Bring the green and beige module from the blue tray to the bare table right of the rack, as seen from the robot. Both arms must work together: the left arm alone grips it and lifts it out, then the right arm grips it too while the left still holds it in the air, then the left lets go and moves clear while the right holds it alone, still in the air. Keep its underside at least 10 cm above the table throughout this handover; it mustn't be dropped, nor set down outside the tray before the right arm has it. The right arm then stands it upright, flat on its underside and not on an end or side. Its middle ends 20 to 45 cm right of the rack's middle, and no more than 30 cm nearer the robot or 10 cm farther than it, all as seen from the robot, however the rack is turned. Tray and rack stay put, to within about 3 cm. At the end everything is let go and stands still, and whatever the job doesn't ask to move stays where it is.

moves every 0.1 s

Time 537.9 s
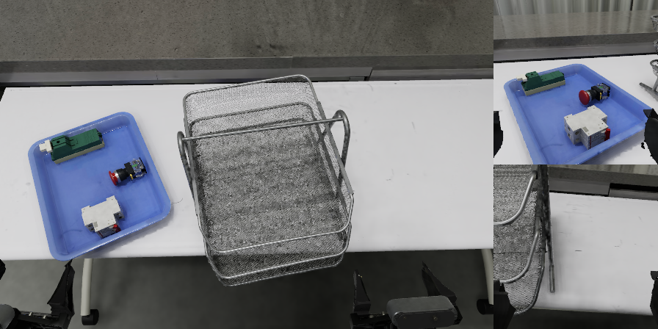C558 R556653296496528596599492507100 L416645295505518598600506494100

L499496501498499499488
L499492503497499499488
L496480513490496497494
L493466523484493494500
L490462538480490493500
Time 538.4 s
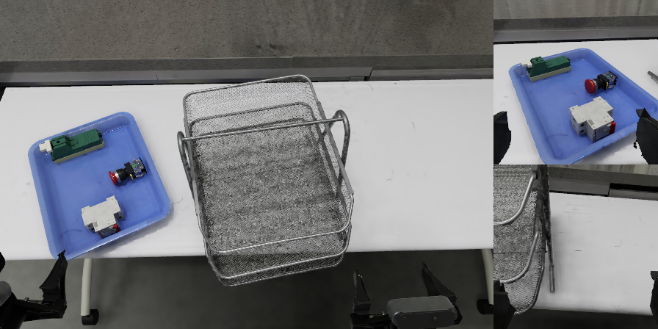C558 R556653296496528596599492506100 L414643299500534594600503499089

L488470548478488492500
L486485559477487492500
L483495566476485494500
L480505570479485496500
L479510571481485497500
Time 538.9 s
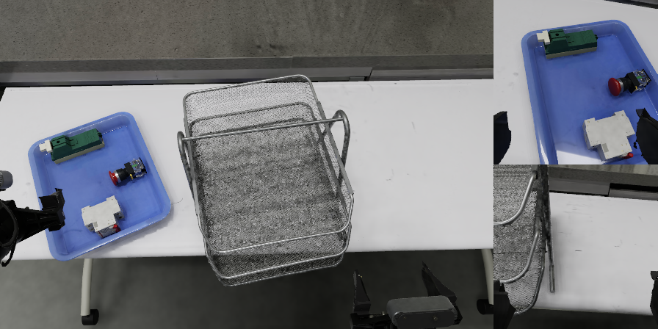C558 R556653296496528596599492506100 L408643324489567574598495519089

L477516570485486498500
L476517568488486499500
L475518566491487500500
L473517564493487501500
L473513558497488502500
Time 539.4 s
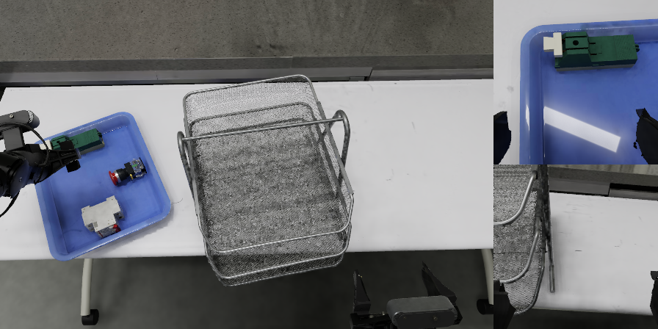C558 R556653296496528596599492506100 L398660352480581555593499537089

L474508553499489502500
L478499542501491503500
L481491532502492503500
L486480519504494503500
L489473511504496503500
